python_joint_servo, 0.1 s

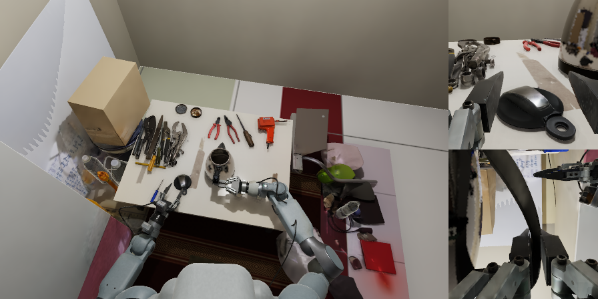R joints -32 58 -15 71 -137 -12 59, 505 34 108, 12 99 0, -99 12 -1, 9. L joints 82 -48 -15 -99 -35 -24 5, 495 218 65, 92 -40 2, -40 -92 3, 60. Camera 65 -12 1269, 47 0 -88, 3 -100 1
right.servo_j([-0.551, 1.007, -0.257, 1.247, -2.385, -0.212, 1.036])
right.gripper.move(0.009)
left.servo_j([1.436, -0.829, -0.263, -1.728, -0.612, -0.411, 0.085])
left.gripper.move(0.060)

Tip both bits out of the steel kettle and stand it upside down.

right.servo_j([-0.547, 1.005, -0.258, 1.249, -2.386, -0.203, 1.035])
right.gripper.move(0.000)
left.servo_j([1.430, -0.809, -0.271, -1.679, -0.659, -0.507, 0.191])
left.gripper.move(0.040)
